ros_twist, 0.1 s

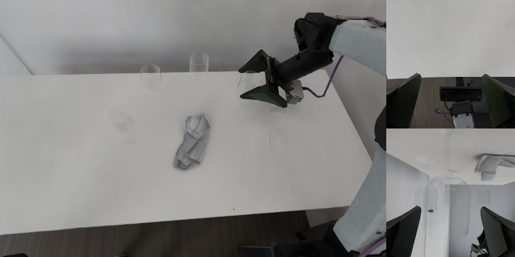R 432 -187 113, 10 63 -77, -99 13 -2, 87. L 273 357 299, 45 0 -89, 0 -100 0, 87. Camera 51 0 563, 48 -7 -88, -7 -100 4

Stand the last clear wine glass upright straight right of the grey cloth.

right_twist: {linear: {x: -0.050, y: -0.028, z: 0.086}, angular: {x: -0.01, y: 0.10, z: 0.10}}
right_gripper: {position: 0.087}
left_twist: {linear: {x: 0.000, y: 0.000, z: 0.000}, angular: {x: 0.00, y: 0.00, z: 0.00}}
left_gripper: {position: 0.087}
